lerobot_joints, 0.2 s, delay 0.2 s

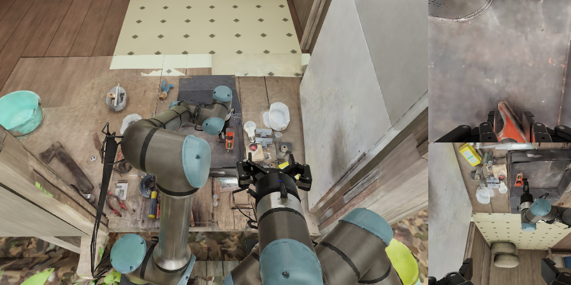R joints 129 -150 112 -102 -128 24, 146 -164 566, 86 -10 -50, 9 100 -5, 87. L joints -107 -120 -97 -52 90 -292, 558 -68 32, 0 0 -100, 100 9 0, 39. Camera -145 -39 1086, 54 1 -84, 0 -100 -1
{"right_j1.pos": 128.8, "right_j2.pos": -150.2, "right_j3.pos": 111.8, "right_j4.pos": -102.0, "right_j5.pos": -128.4, "right_j6.pos": 24.0, "right_grip.pos": 100, "left_j1.pos": -107.1, "left_j2.pos": -119.8, "left_j3.pos": -97.5, "left_j4.pos": -52.5, "left_j5.pos": 90.0, "left_j6.pos": -292.0, "left_grip.pos": 45}

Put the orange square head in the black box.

{"right_j1.pos": 128.8, "right_j2.pos": -150.2, "right_j3.pos": 111.8, "right_j4.pos": -102.0, "right_j5.pos": -128.4, "right_j6.pos": 24.0, "right_grip.pos": 100, "left_j1.pos": -107.1, "left_j2.pos": -120.2, "left_j3.pos": -97.6, "left_j4.pos": -52.2, "left_j5.pos": 90.0, "left_j6.pos": -292.1, "left_grip.pos": 0}
